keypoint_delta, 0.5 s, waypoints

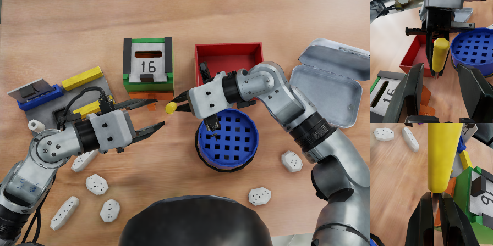R -17 567 183, -87 49 -9, -30 -35 89, 5. L -51 513 149, 86 32 40, 29 33 -90, 35. Camera 689, 0 97 25, 100 0 0

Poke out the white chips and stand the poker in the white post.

R500500500499498505502502496 L520516517504488498508492491
